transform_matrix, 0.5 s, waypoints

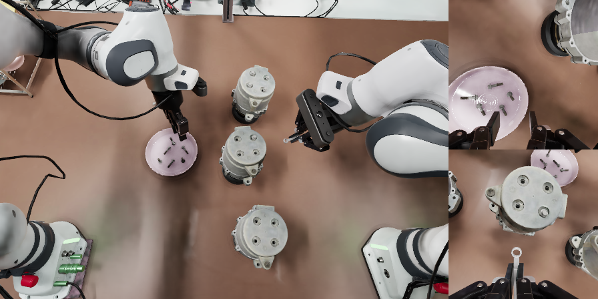R 280 -179 230, 2 37 -93, 93 33 15, 7. L 326 151 146, -37 -11 -92, -75 -55 37, 41. Camera -2 20 838, 37 -1 -93, 2 -100 2
right matrix: -0.365 0.931 0.023 0.280 0.869 0.332 0.367 -0.179 0.334 0.153 -0.930 0.230; gripper: 0.007
left matrix: 0.552 -0.747 -0.371 0.326 -0.825 -0.553 -0.114 0.151 -0.120 0.369 -0.922 0.146; gripper: 0.041

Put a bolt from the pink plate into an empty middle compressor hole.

right matrix: -0.364 0.931 0.022 0.280 0.869 0.331 0.366 -0.179 0.334 0.153 -0.930 0.230; gripper: 0.000
left matrix: 0.748 -0.589 -0.306 0.321 -0.544 -0.808 0.224 0.210 -0.379 -0.001 -0.925 0.052
